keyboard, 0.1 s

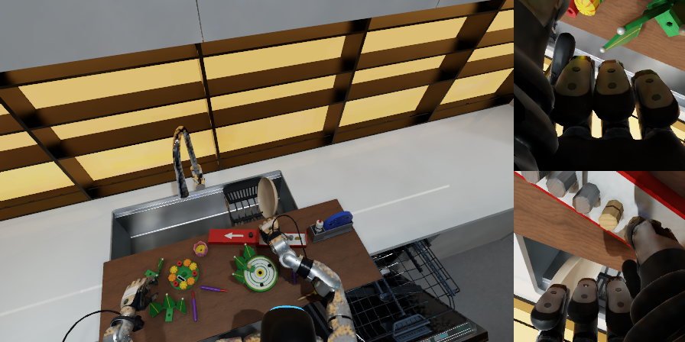R 41 959 450, 6 100 1, 42 -2 -91, 25, tips 13 -88 144, 10 -123 142, 12 -90 92, 28 -90 92, 44 -95 87. L -332 903 241, 49 83 26, -28 -13 95, 21, tips -7 96 134, -8 129 134, 0 97 84, 14 99 85, 28 102 82. Camera 1038, -1 78 63, 100 1 0

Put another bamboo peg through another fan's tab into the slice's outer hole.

R> r1 z4 L> a12 r4 s4 k1 q3 l1 z4
